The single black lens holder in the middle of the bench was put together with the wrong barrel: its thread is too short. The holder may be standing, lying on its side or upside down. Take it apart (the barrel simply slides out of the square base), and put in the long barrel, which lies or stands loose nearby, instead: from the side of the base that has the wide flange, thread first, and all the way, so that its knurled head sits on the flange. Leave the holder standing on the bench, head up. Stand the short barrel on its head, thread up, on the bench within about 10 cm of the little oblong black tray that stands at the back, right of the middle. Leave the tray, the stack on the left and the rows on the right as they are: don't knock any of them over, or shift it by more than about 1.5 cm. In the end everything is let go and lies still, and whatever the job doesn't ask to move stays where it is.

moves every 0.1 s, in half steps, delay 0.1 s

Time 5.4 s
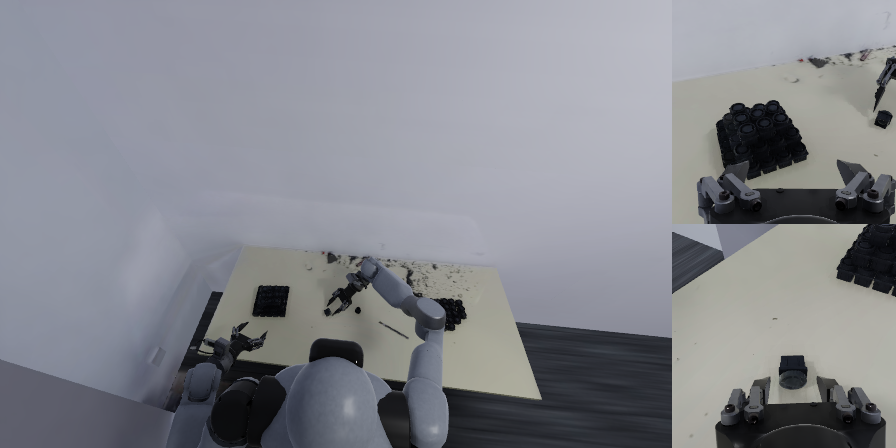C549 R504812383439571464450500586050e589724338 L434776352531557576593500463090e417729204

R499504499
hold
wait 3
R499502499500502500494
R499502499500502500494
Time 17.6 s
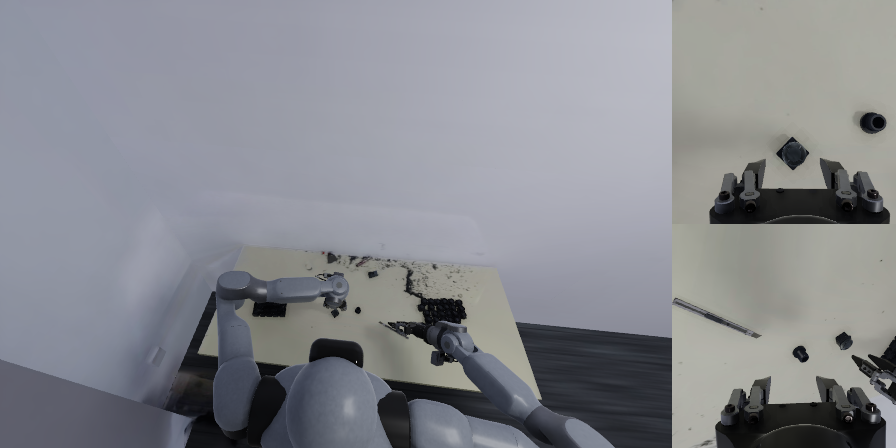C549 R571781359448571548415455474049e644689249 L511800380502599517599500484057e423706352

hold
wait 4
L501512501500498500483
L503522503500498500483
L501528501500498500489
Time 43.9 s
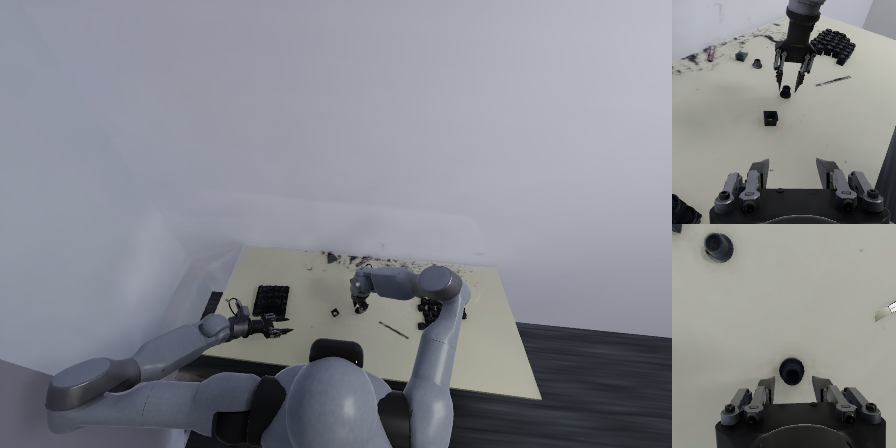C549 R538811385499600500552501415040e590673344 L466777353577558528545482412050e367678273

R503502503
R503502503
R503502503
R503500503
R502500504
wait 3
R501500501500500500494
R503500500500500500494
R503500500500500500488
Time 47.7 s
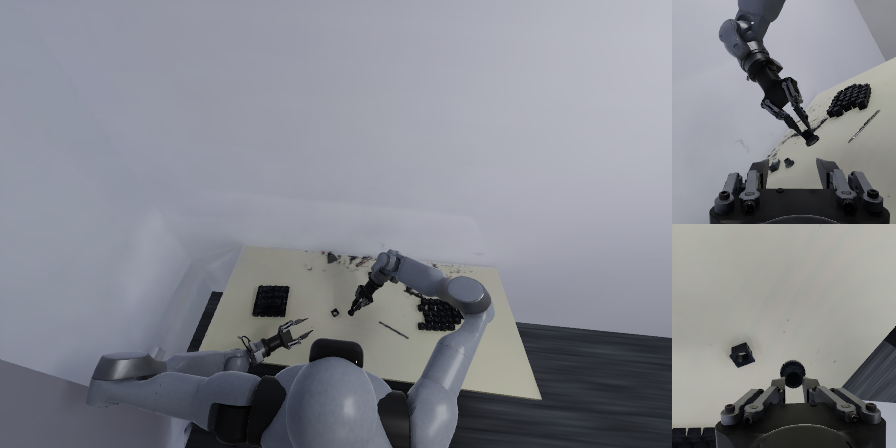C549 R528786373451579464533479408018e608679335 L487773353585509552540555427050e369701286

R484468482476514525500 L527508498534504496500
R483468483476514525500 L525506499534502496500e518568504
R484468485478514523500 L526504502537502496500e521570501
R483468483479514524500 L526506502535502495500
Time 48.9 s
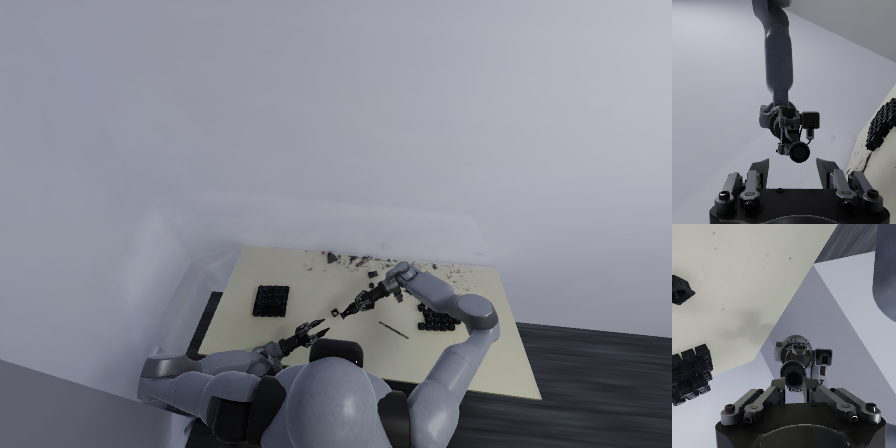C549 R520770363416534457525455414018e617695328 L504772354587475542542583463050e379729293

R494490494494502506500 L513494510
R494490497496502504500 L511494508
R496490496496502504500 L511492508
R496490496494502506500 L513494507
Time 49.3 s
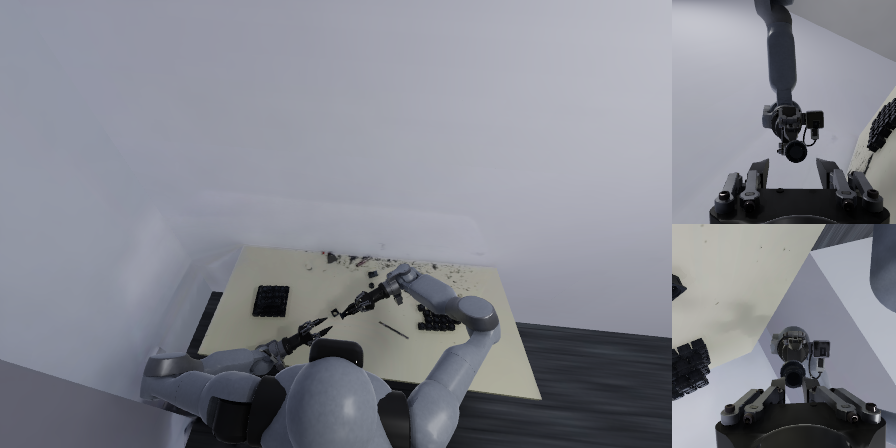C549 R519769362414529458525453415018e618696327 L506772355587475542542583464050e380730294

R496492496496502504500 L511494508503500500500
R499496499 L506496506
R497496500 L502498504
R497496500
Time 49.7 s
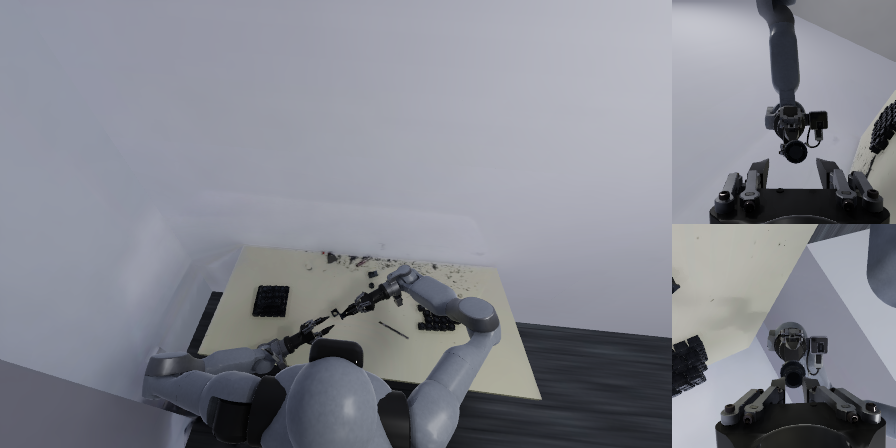C549 R519768362413527458526452416018e618697327 L508771356587475542542583464050e381731294

R497496500
R497496500
R497496500
R497496500
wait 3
L516498507
L529498511
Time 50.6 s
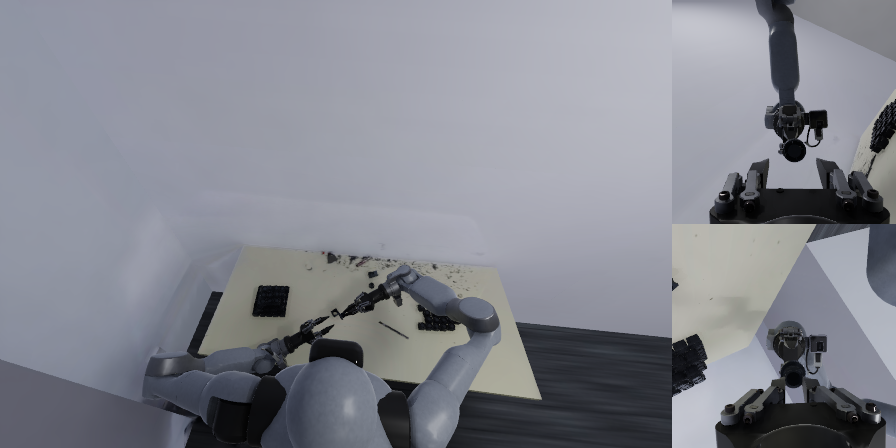C549 R518768361413526458526452416018e618697327 L508771356587475542541584464050e381731295

L529494511
L516496507
L511496508
L513496510
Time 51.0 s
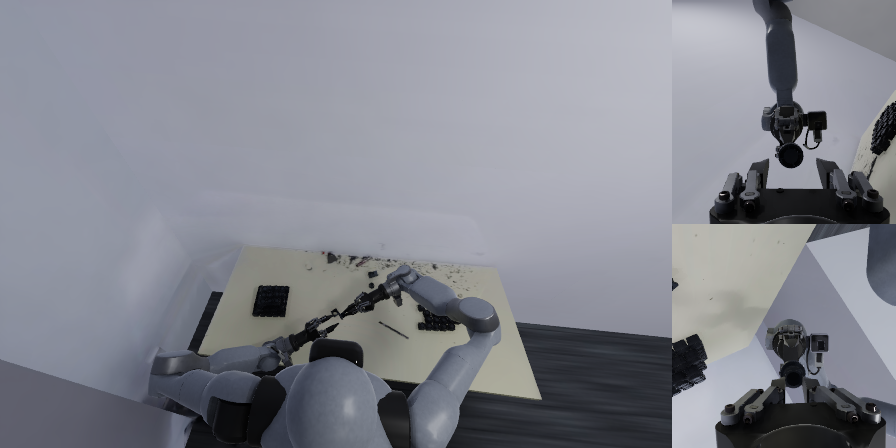C549 R518768361413526458526452416018e618697327 L513770358587475542541584465050e383734296

L513494507
L511496505
L511496505
L511494505
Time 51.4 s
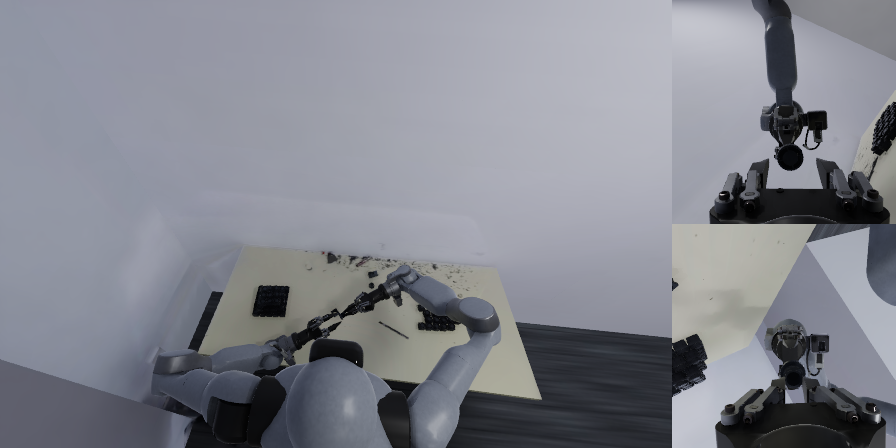C549 R518768361413526458526452416018e618697327 L515770359587475542541584465050e384735297

L509494505
L506494503
L503496500499498499494
L503496500499498499494
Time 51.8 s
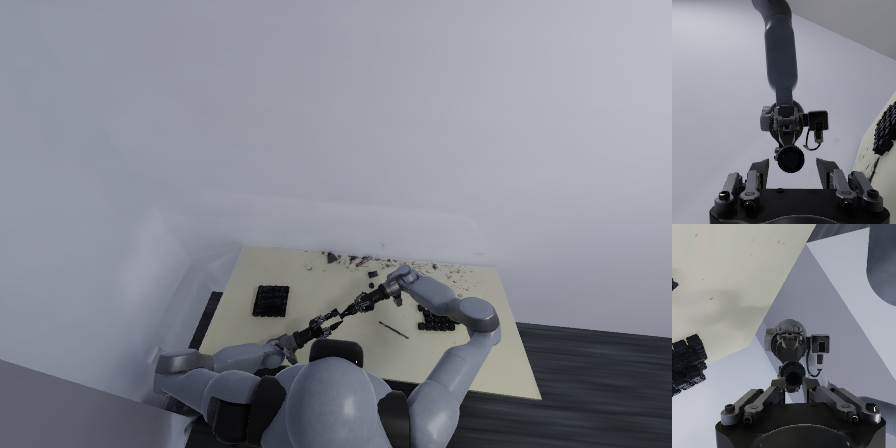C549 R518768361413526458526452416018e618697327 L517769360587475542541584465049e385736298

L501498499499500499488
L500500497499500499488
L500500497499500499488
L500500497500500500488
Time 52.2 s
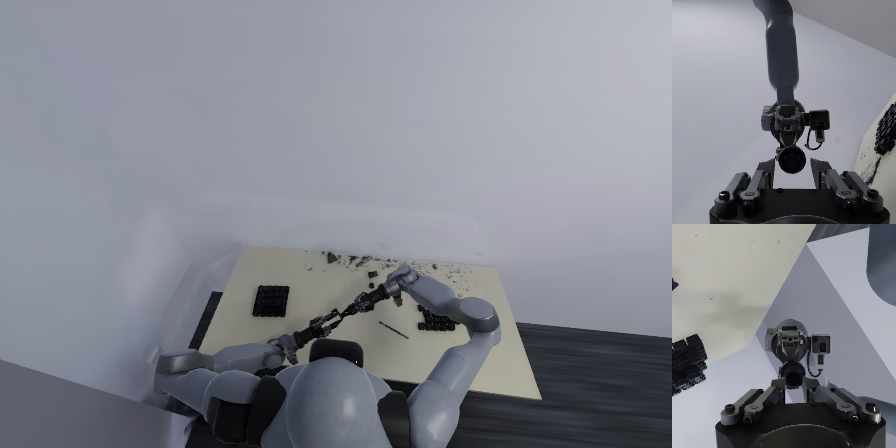C549 R518768361413526458526452416018e618697327 L517769360587475543542584465036e385736298

L500500497500500500488
L500500497499500499488
L500500497499500499488
L500500497499500499488
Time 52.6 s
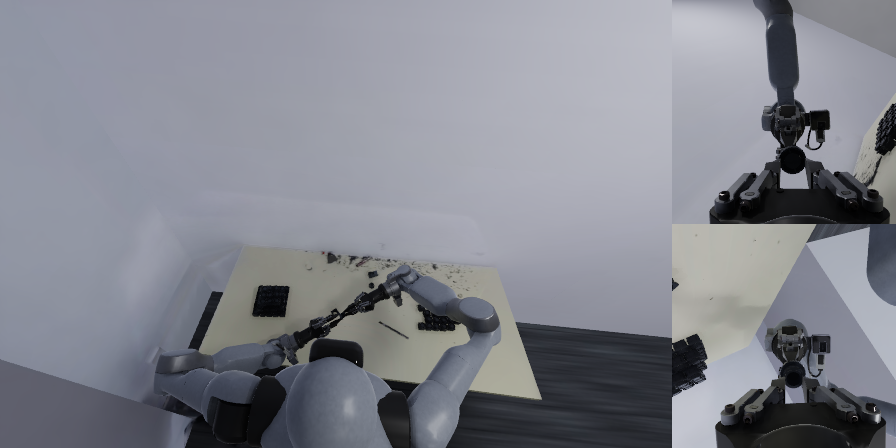C549 R518768361413526458526452416018e618697327 L517769360587475543542584465025e385736298

L500500497499500499494
L500500497499500499494
L500500497500500500494
L500500497500500500504
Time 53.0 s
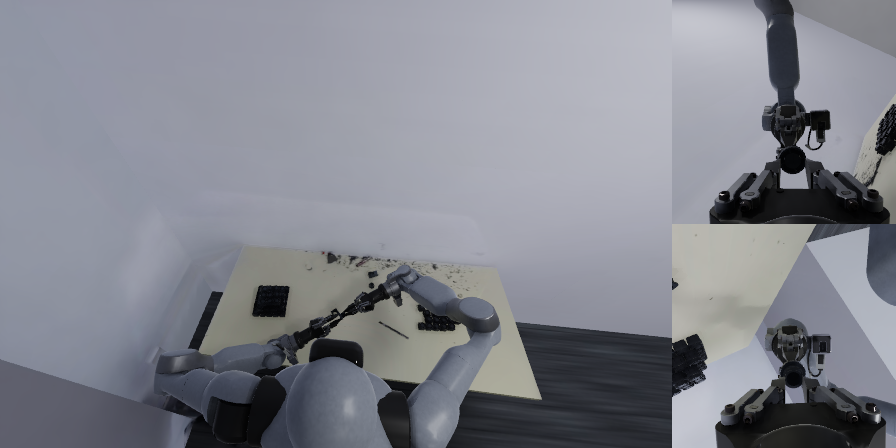C549 R518768361413526458526452416018e618697327 L517769360587474543542584465025e385736298

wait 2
R501500501500500500523
R501500501500500500523
R500500500500500500517
R500500500500500500505
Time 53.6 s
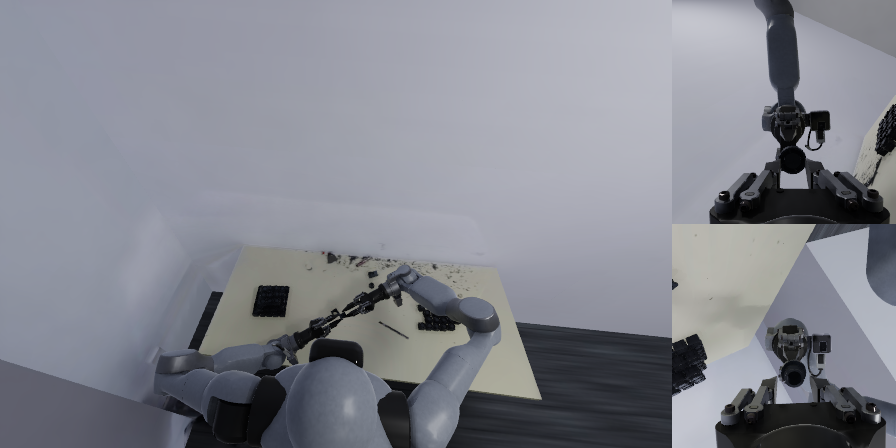C549 R518768361413526458526452416037e618696326 L517769360587474543542584465025e385736297

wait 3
R501500501
hold
R524494512 L491502497
R547486523 L486504495
R559490528500510497500 L484512496499500507500
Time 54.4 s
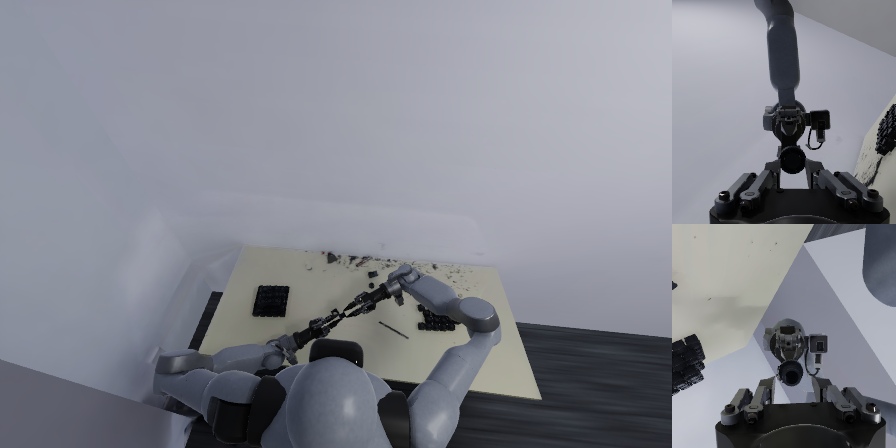C549 R521767362413526457527452417039e619696326 L516769360587474543542584465025e384735297

R558496523497516494500 L484518499497502514500
R555508506493524490500 L489520512495500526500
R548514493493530487500 L496520521495500534500
R546516483491532486500 L499512521496502535500
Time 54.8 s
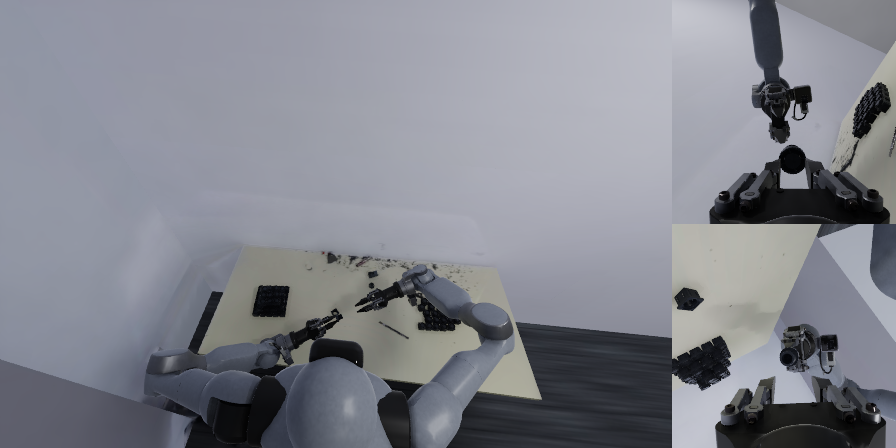C549 R533767367409530470511449415039e626693318 L513775361590489543529588462025e381729296

R545516482491530486500 L498510523496500535500
R543516481490530487500 L499512524495500537500
R545516482490532487500 L502512521494500535500
R545516482491534486500 L502508524496500535500e493484502
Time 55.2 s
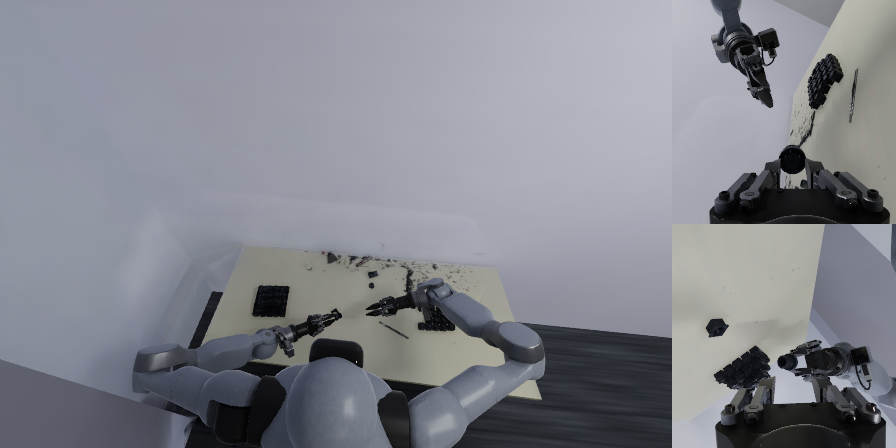C549 R543770365408538490485444419039e636689302 L513780365589517543503591458025e377721297

R544514484491532486500 L500510523496502535500e499490504
R542514482490532487500 L499508524496500533500
R542514485490532487500e524506406 L499512524496500535500
R542514482491532486500e519508405 L502512524496502535500
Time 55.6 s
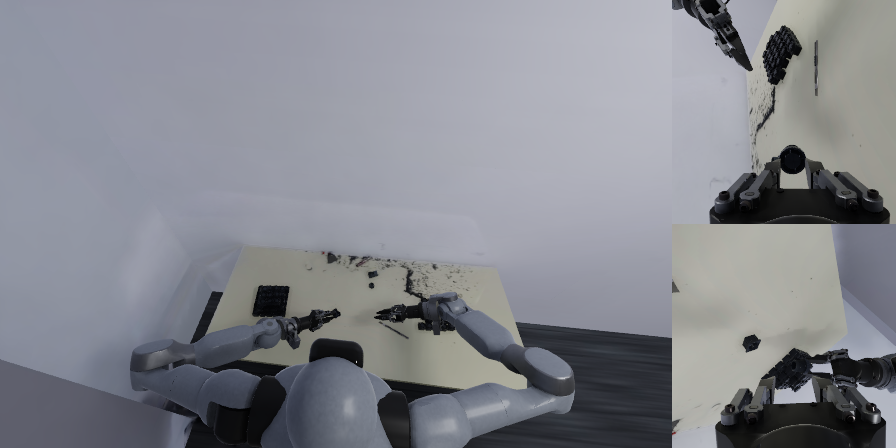C549 R554774363413548510459441430039e643687284 L511786369580543541478586454025e376719299

R541514484493532487500 L506508525496502533500
R539512485491532489500 L503510525496500535500
R542516485491532486500 L505510524496502535500
R541514486491532486500 L505510524496502535500
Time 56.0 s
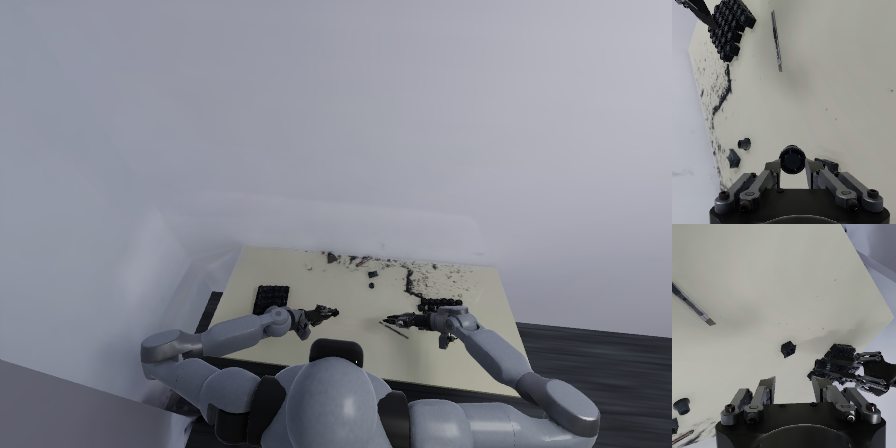C549 R564778362423558528438443446039e645688266 L510790373566565539455575451025e380721307

R538512486493532487500 L502514524496500535500
R520504491497518494500 L505506518498500520500e530518535
R500498492 L502510518498502520500e535518536
R497500497 L493522521495500531500
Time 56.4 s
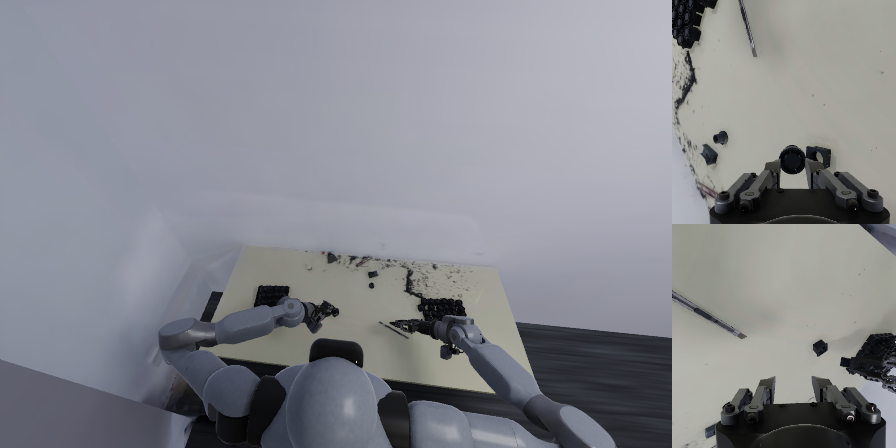C549 R571780360433564538425446461039e645689255 L510793376550578536440562449025e388724318

L503516525496500533500
L503512523498500528500
L499512518498500523500
L500506514499500513500
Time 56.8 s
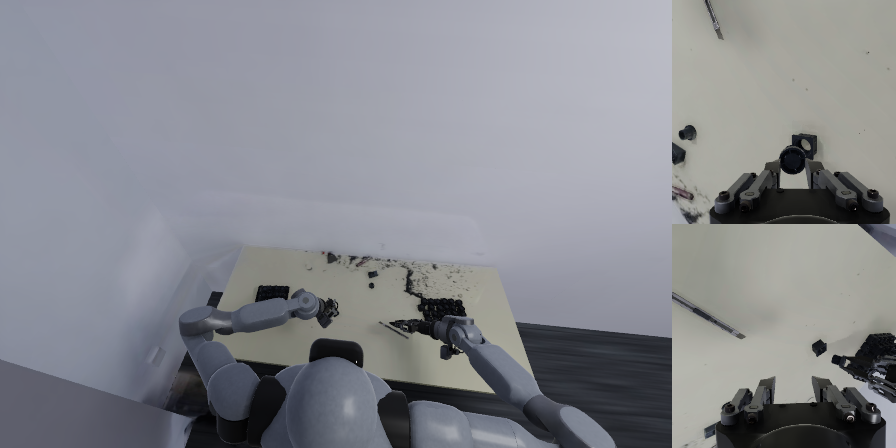C549 R570780360433564538426446461039e645689255 L510797379532589533428546447025e398725328

L499506513499500510500
L497508511497500514500
L499508513499500516500e534506525
L500508514499500516500e533504523
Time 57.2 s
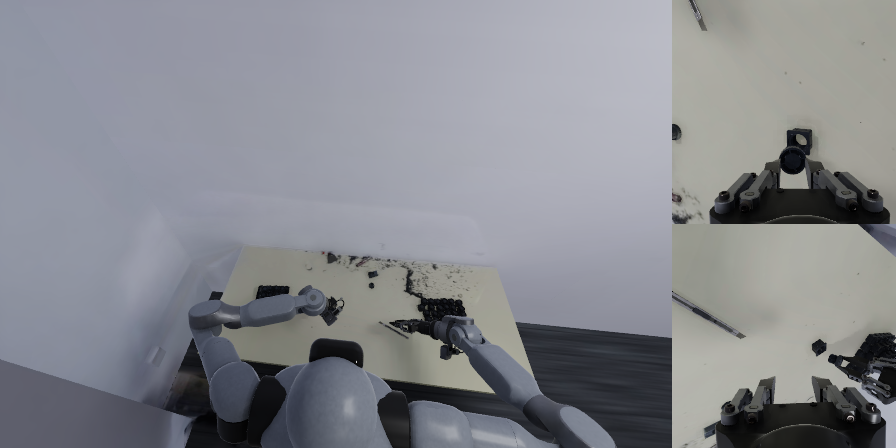C549 R570780360433564538426446461039e645689255 L509799381524592532424538447025e403725334

L500508511497500514500
L500504511499500510500
L499502507
hold
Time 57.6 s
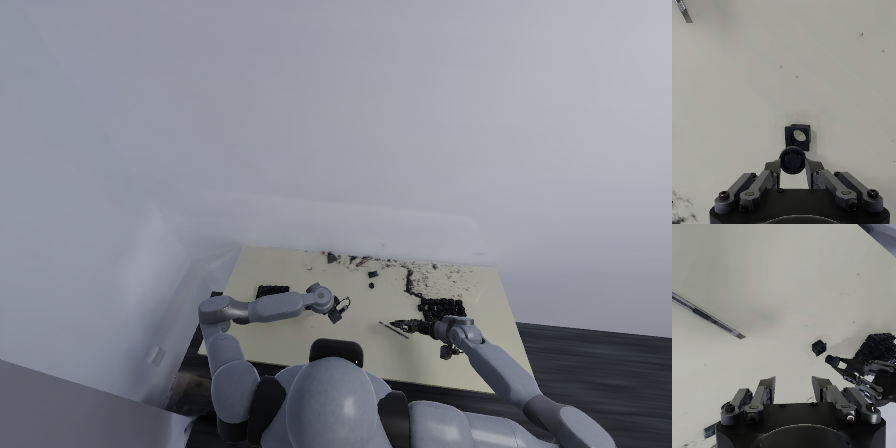C549 R570780359433564538426446461039e645689255 L509800382516594531421531447025e409725338

hold
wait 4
L503502497
L506506494
L508508491501500499500
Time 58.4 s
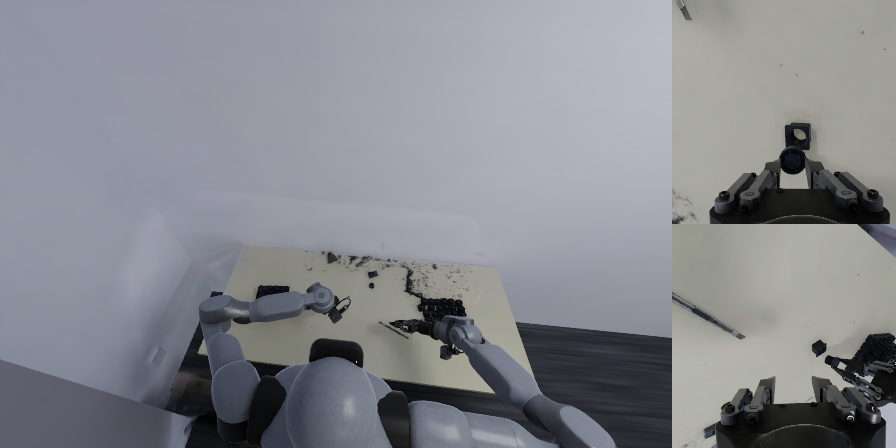C549 R570780359433564538426446461039e645689255 L509801383516594531421531447025e409725338

L507510490
L510510487
L511508488
L510508490500500500500e506496506
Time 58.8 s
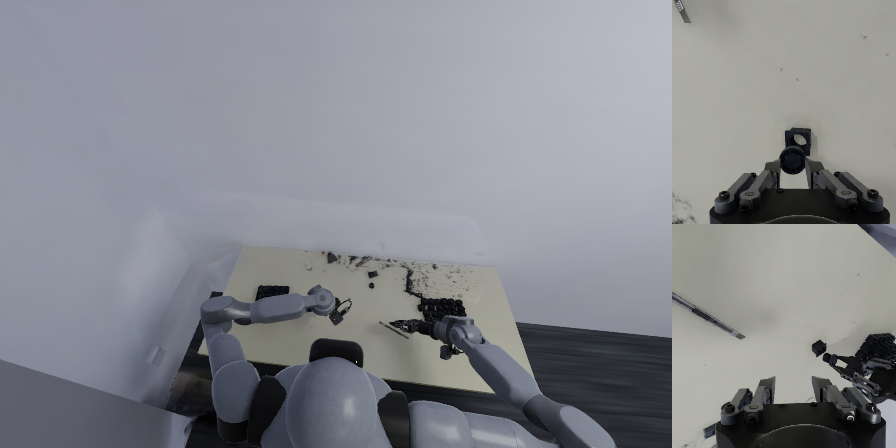C549 R570780359433564538426446461039e645689255 L510802382516593532422532447025e410726338

L504510493e503496506
L501510496
L500510497
L499510499
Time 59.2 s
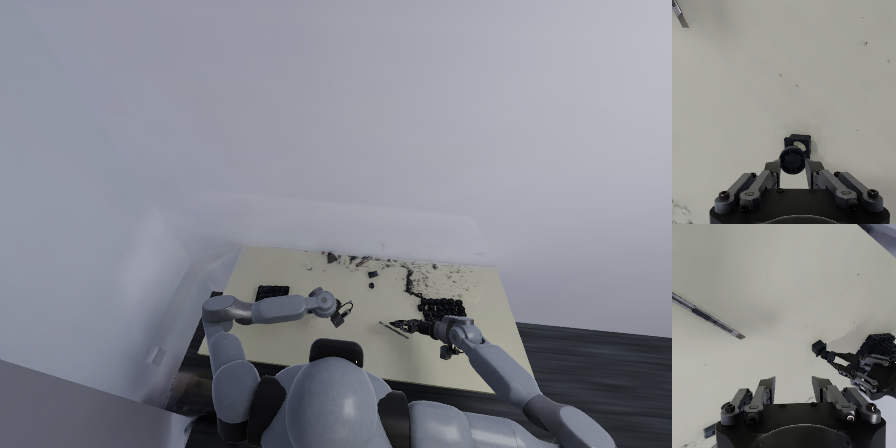C549 R570780359433564538426446461039e645689255 L511804381516593532422532447025e411726338

L500510497
L498508496499500501500
L498508493494500503500
L498506493493500504500
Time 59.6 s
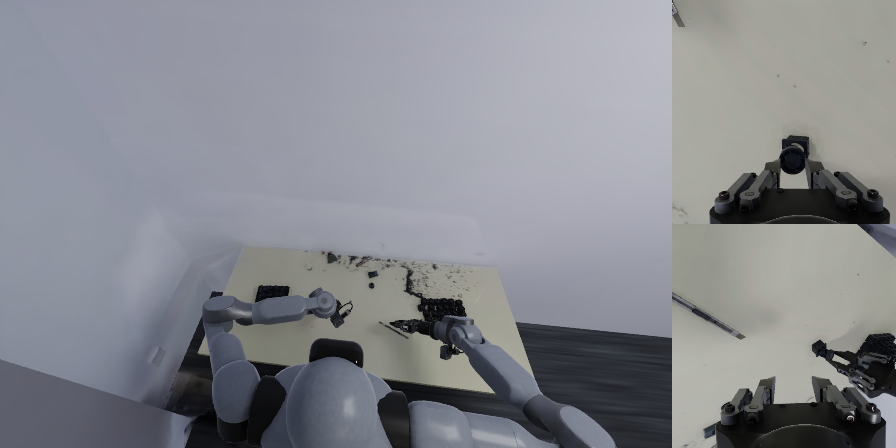C549 R570780359433564538426446461039e645689255 L511805380515594531421530446025e411726339

L500502497490500504500
L500500500489500506500
L502500507485500507500
L504500507480500509500
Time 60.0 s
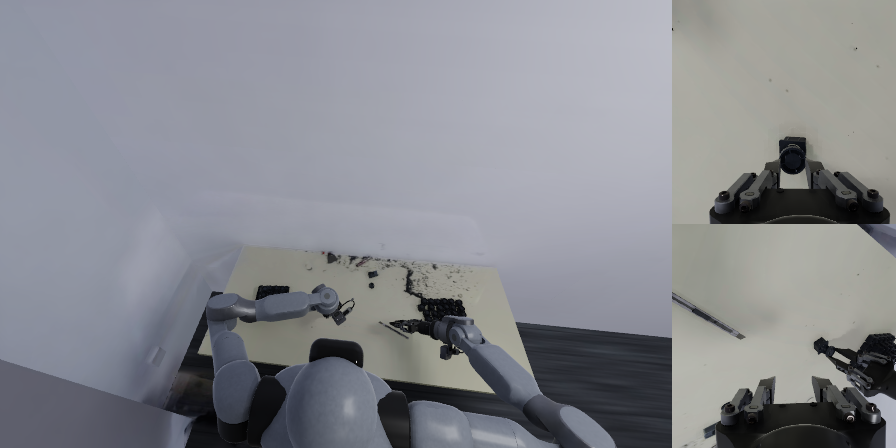C549 R570780359433564538426446461039e645689255 L510806379511597523420522444025e415725341

L503498511479498510500e540462539
L503500511479500510500e543454542
L498500517483500512500
L496504510483498512500
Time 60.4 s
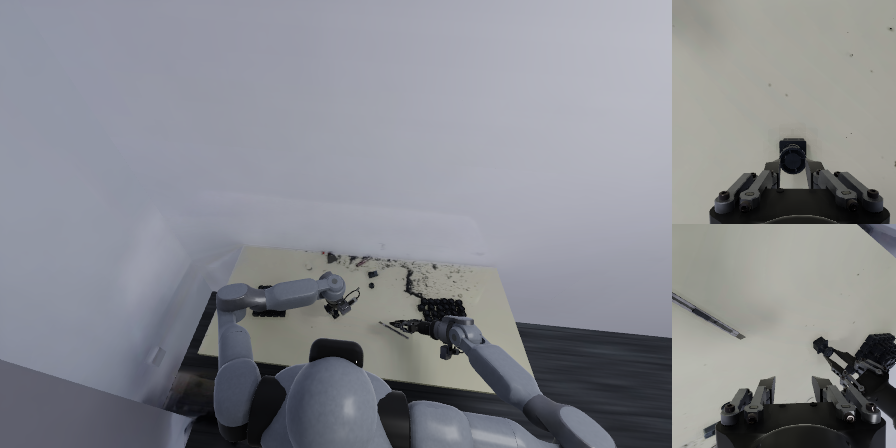C549 R570780359433564538426446461039e645689255 L511806380504600508419508442025e422720347

L500508506489500506500e524470521
L500512506e512464517
L494510506
L497510500
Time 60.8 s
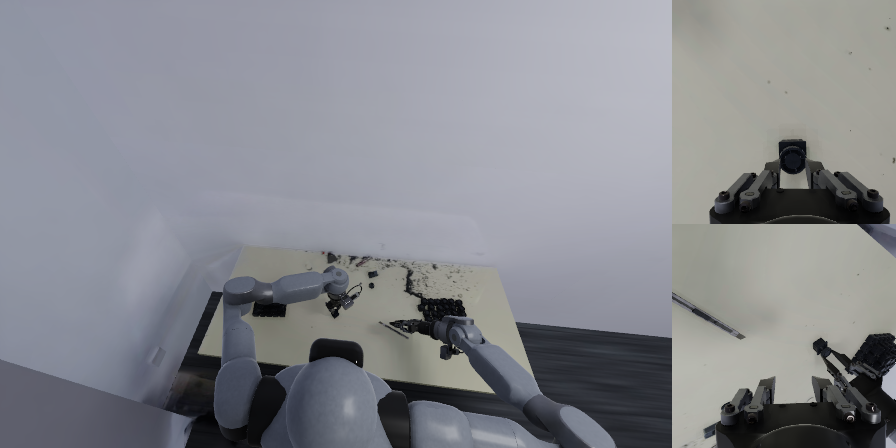C549 R570780359433564538426446461039e645689255 L511808381500600502419501442025e427715351

L501510499
L501510499e504474510
L501512496e506470511
L496504504
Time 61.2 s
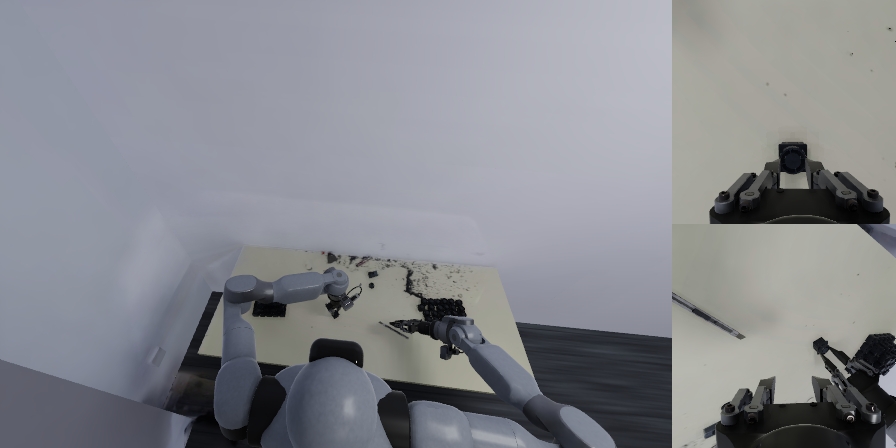C549 R570780359433564538426446461039e645689255 L511810380500600501419501442025e427713352

hold
hold
hold
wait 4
L499502499500500500523
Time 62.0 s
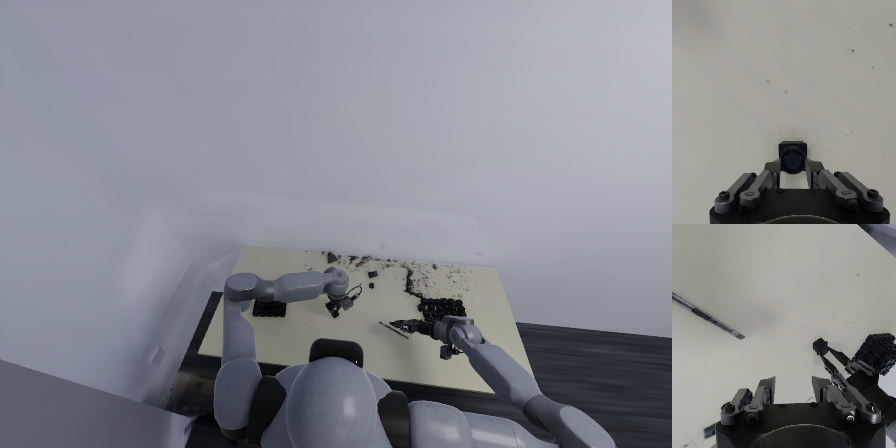C549 R570780359433564538426446461039e645689255 L511810381500600502419501442025e428711353

L499502499500500500523
L501502499500500500518
L501500499500500500505
hold
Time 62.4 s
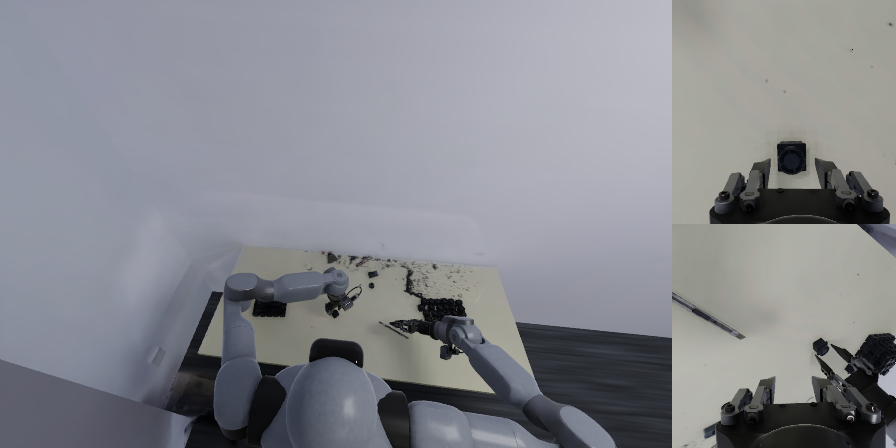C549 R570780359433564538426446461039e645689255 L511810381500600502419501442047e428711353

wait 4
L503480500
L501460499
L503432503
L502418504e490436510
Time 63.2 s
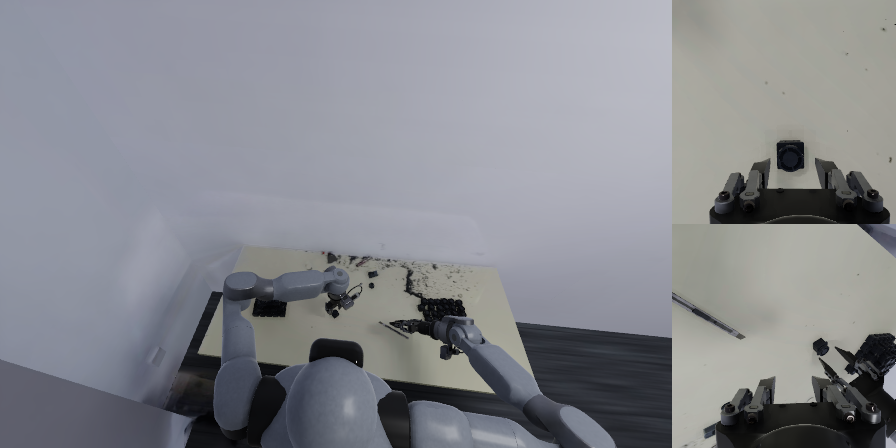C549 R570780359433564538426446461039e645689255 L511805380499600501419500442047e427708353

L504398504e492418511
L499386507
L499430504
L503476503
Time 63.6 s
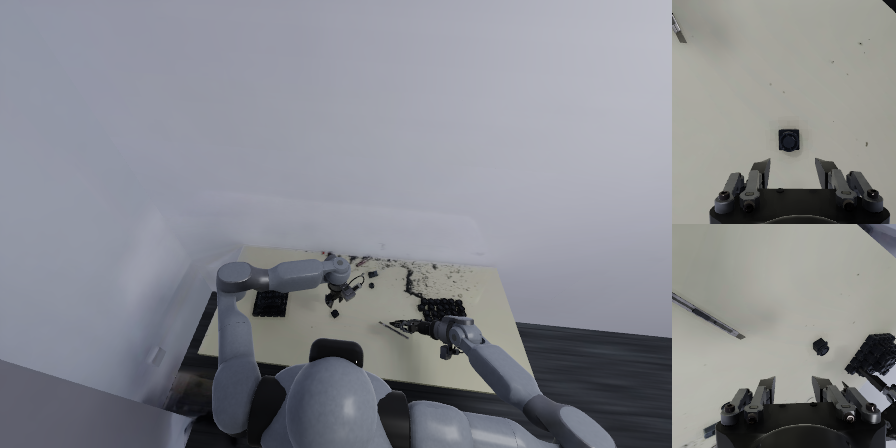C549 R570780359433564538426446461039e645689255 L511787380499600502419500442047e426696355

hold
hold
hold
hold
